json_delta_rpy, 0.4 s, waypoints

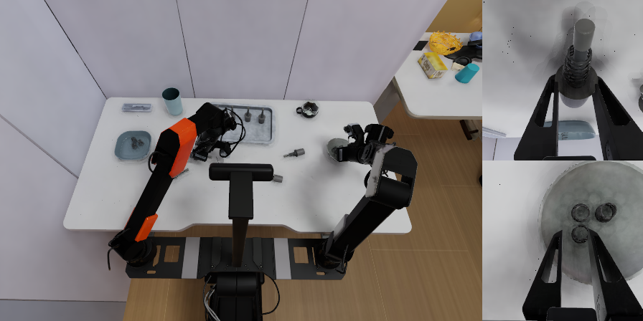R 350 -393 51, 59 19 -79, 20 -98 -8, 21. L 342 152 19, 5 41 -91, -99 13 1, 25. Camera -163 -8 873, 49 -1 -87, 1 -100 2

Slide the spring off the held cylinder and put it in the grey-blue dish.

{"right": {"position": {"x": -6.4, "y": 93.4, "z": 52.5}, "rotation": {"roll": 7.2, "pitch": -14.8, "yaw": 13.0}, "grip": 0.21}, "left": {"position": {"x": 5.7, "y": -44.7, "z": 48.5}, "rotation": {"roll": -27.5, "pitch": -2.9, "yaw": 8.1}, "grip": 0.15}}
